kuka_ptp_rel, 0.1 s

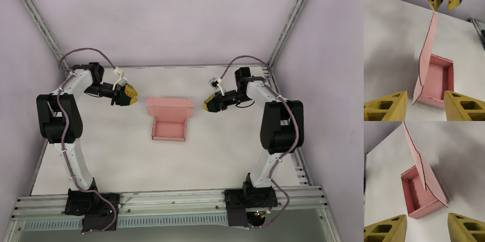R joints 2 103 74 -47 -60 -42, 357 -149 166, 9 87 -49, 81 -35 -47, 36. L joints 0 117 96 -70 67 75, 388 146 189, -2 -92 -39, -96 -9 26, 32. Camera -179 -23 900, 53 -3 -85, -4 -100 1

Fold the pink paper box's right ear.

R: PTP_REL {A1 0.03, A2 0.12, A3 0.16, A4 -0.31, A5 0.06, A6 -0.11}
R: GRIP(37.0)
L: GRIP(32.3)
